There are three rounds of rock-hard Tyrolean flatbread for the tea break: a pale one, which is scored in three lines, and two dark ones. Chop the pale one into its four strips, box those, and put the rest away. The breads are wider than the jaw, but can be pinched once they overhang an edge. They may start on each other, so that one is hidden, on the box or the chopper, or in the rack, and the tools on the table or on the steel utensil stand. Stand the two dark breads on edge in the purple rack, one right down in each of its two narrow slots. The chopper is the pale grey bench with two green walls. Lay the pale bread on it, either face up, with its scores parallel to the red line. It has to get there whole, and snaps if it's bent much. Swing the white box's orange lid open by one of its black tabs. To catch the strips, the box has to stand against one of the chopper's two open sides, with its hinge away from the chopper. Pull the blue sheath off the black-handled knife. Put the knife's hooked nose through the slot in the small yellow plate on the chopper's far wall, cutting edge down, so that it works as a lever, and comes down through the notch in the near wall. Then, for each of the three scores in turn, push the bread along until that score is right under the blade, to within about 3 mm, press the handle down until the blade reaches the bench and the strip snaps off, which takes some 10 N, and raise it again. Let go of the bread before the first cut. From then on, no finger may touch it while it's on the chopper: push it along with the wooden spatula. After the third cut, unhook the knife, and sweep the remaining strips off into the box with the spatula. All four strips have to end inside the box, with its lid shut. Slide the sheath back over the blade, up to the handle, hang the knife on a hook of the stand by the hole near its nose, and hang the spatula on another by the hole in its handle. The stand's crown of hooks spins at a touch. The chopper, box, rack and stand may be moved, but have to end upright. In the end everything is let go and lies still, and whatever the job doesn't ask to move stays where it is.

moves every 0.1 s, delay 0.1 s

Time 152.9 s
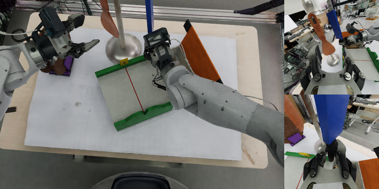C572 R505681367455520587589500546013e589633266 L469644350585508552550519415072e391640242

R493506518506503502490e477522500 L501494509495499498500
R496505516504504502490 L501496507496499498500
R498502509503502501490 L500498504
R499499503 L501497505497499499500
L501497508495499498500
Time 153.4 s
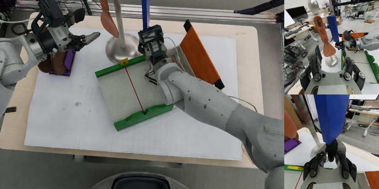C572 R502683374459512590591499542013e579640267 L469642354585510552551511415072e393640245

L501495508495499498500
L501496507496499498500
L501496507496499498500
L501497508496499498500
L500497506497499499500
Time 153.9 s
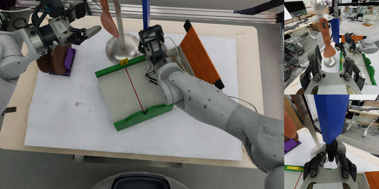C572 R502683374459512590591499542013e579640267 L470640357585511552552502415072e394639248

L500498503
L499500502
hold
hold
hold
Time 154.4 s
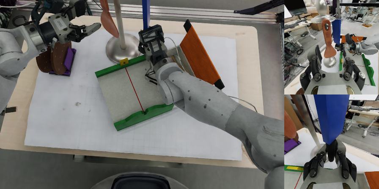C572 R502683374459512590591499542013e579641267 L470640358584512553553500415072e395639249

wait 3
R498500502500502500490
R496499503501503501490
R492499502
R491501501
R491501501
R490501501
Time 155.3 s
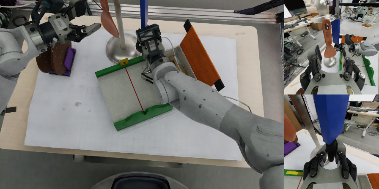C572 R500682376461510592592499539013e576642267 L470640358584512553553500415072e395639249

R490501501
R491501501
R492501501
R492503500
R493505500
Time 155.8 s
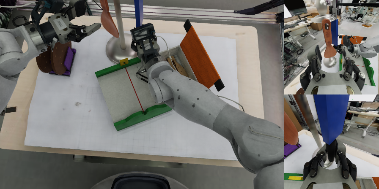C572 R496683376461510592592499539013e572642267 L470640358584512553553500415072e395639249

R494504500
R497502500
hold
hold
hold
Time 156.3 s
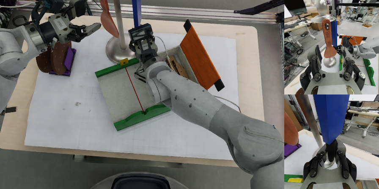C572 R495684377461510592592499539013e569643267 L470640358584512553553500415072e395639248

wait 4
R500500500500500500532 L489500490
R500500500500500500532 L478500480
R500500500500500500525 L473501477
R500500500500500500507 L474501476
L474501475
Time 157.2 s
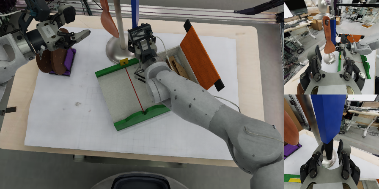C572 R495684376461510592592499539043e570643267 L462639352584511553553500415072e389635242

L474502477
R506499488 L474502476
R511498476 L473502475
R512498473 L475502476
R514499472499500497491 L486503486
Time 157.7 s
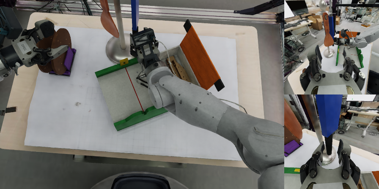C572 R497683371462510592592499539043e576642267 L448639340584511553553500415072e381627230

R518501470498500493491 L497503495
R519502472497500493494 L501501498
R519503473497500492500
R522504472497501490500e527490493
R523504471496501490500e527490493
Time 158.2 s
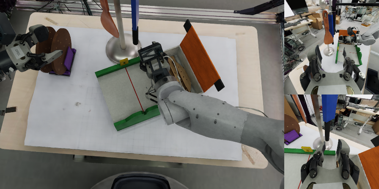C572 R507684357465518592592489538035e591636265 L446640338584512553553500415072e379624227

R523504471496501491500
R523502471497501491500
R524504472496501490500
R524504472496500492500
R525502473497500493500
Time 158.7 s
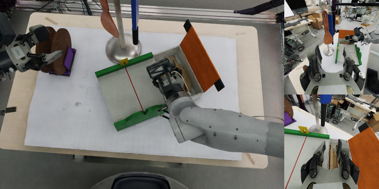C572 R518686343471530591590477537035e602629261 L446640338584512553553500415072e379624227

R526504474497500494500
R526502474497498497500
R528503475496497498500
R528503476496497499500
R529501476497497502500e534498469
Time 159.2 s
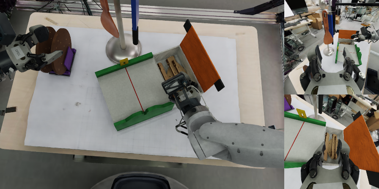C572 R531687330470537588587473541035e614623253 L446640338584512553553500415072e379624227

R530501477497496504500e537501462 Le499494501
R531503478496496505500 Le499494501
R531502478496495506500
R532500479497494508500
R533499480497495508500
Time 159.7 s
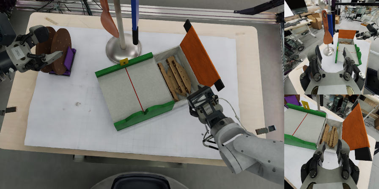C572 R545688318458539582584483551035e630622234 L446640337584512552553500415072e379623227

R534499482496496509500
R532498484497496509500
R531498488498497508500e511510454
R521499493498498505500e505508470
R516496503498501504500
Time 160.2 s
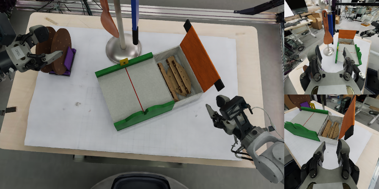C572 R558687309444536575580499560035e638624211 L446640338584512553553500415072e379623227

R512492508499502505500
R513492510499502504500
R510493508499501503500
R509494506500501503500
R508495505500501503500
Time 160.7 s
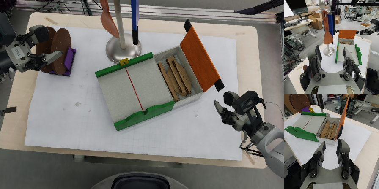C572 R563684312442533575580506559035e639624207 L446640338584512553553500415072e379623227

R508496505499501502500
R507495505499501502500
R507495505500501502500
R505497504
R503498502
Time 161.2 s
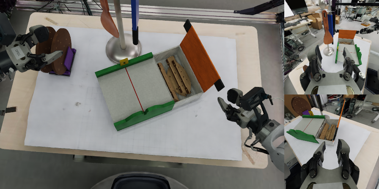C572 R566683314442532575580510558035e639624206 L446640338584512553553500415072e379622227

R501498501 Le499495501
Le499495501
hold
hold
hold
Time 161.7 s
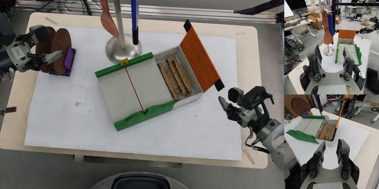C572 R566682314442532575581510558035e639624207 L446640338584512553553500415072e379621227

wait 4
R497500508
R493500516
R491500520
R491501520501501499500
R487500508505498493500
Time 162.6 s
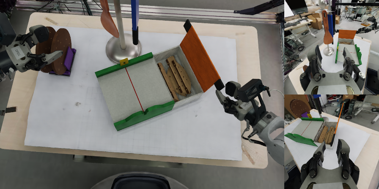C572 R564681320442531575581510558035e638623213 L446640338584512553553500415072e378621227

R482500496509495487500
R479500491511494486500
R477502490511493486500
R478504490510493486500
R478506490510494486500
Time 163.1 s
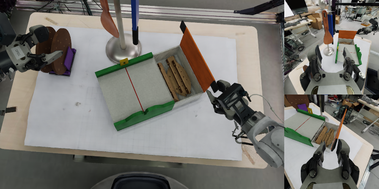C572 R556681320443531576575481563035e636622219 L446640338584512553553500415072e378621227

R479508490510494486500e496504511
R478510489510493486500e496505511
R480511490510494487500
R480513490510493487500
R482517490509493486500
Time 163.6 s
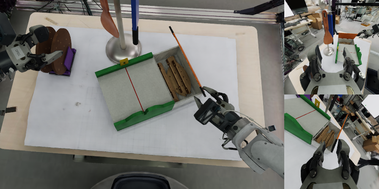C572 R546684316444530577559450563035e634622226 L446640338584512553553500415072e378621227

R484518491509494485500
R485519492510494486500
R486520492510493486500
R489523493510494485500
R491522495510494485500
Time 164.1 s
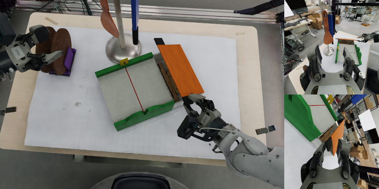C572 R539692313443531577535425556035e629622236 L446640338584512553553500415072e378621227

R492524495510494486500e488508516
R494524496510494486500e489510514
R496525496510494486500
R497523497510494485500
R499517498505497491500
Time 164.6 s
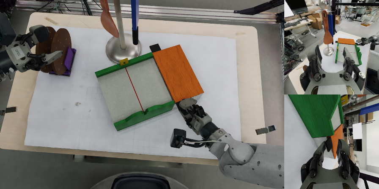C572 R536702312444531577508409542035e623625244 L446640338584512553553500415072e378621227

R499507498e499505500
R504502488e509505489
R509500480
R508501478
R505501486
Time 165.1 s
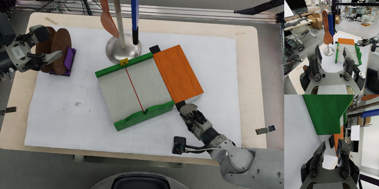C572 R537704307444531577502408539035e624626243 L446640338584512553553500415072e378621227

R506491484e514499481
R509482478e521495470
R506486485
R501495495
hold
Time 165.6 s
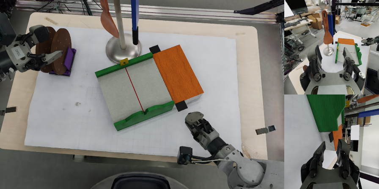C572 R540700300444531577503408539035e630625234 L446640338584512553553500415072e378621227

R500501498
R500501498
hold
hold
hold
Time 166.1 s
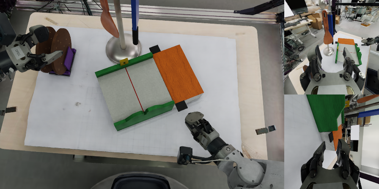C572 R540700300444531577502408539035e630625234 L446640338584512553553500415072e378621227

hold
hold
hold
hold
hold
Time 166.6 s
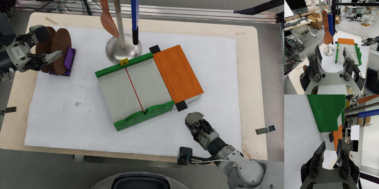C572 R540700299444531576502408539035e630625234 L446640338584512553553500415072e378621227

hold
hold
hold
hold
hold
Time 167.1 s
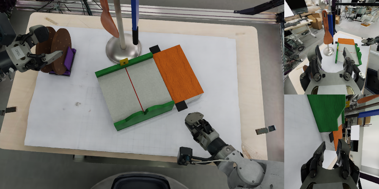C572 R540700299444531576502408539035e630625234 L446640338584512553553500415072e378621227

done
